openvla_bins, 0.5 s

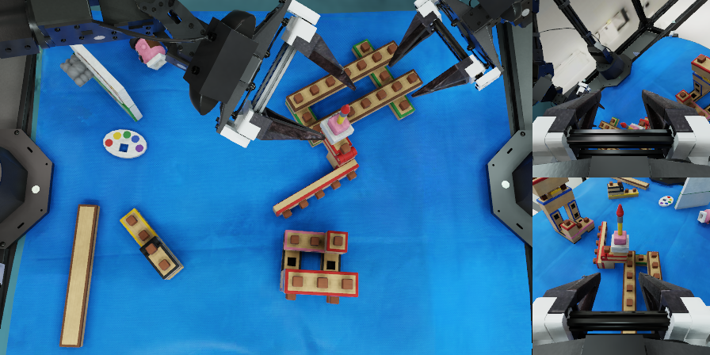R 211 -150 676, -75 56 35, -53 -83 19, 53. L 66 -75 498, 87 43 24, -49 83 28, 58. Camera 770, 1 -23 -97

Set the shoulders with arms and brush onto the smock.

127 128 127 128 128 128 217 147 127 148 94 110 76 233
